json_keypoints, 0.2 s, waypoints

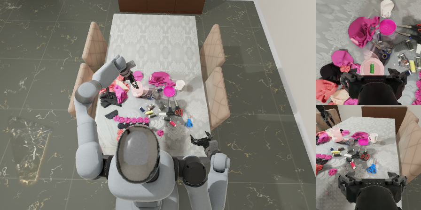R 293 -336 155, 78 22 -59, 26 -96 -2, 102. L 694 103 138, 14 -32 -94, -91 -41 0, 100. Camera -140 -50 1361, 47 -1 -88, 2 -100 2
{"right": {"points": [200.0, -362.5, 226.2, 277.1, -277.1, 156.4, 309.0, -394.6, 154.2]}, "left": {"points": [676.9, 141.5, 250.1, 638.9, 79.0, 137.6, 748.5, 128.0, 137.5]}}

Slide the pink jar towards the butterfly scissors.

{"left": {"points": [676.5, 143.1, 242.3, 637.5, 81.2, 129.3, 748.6, 131.0, 129.3]}}
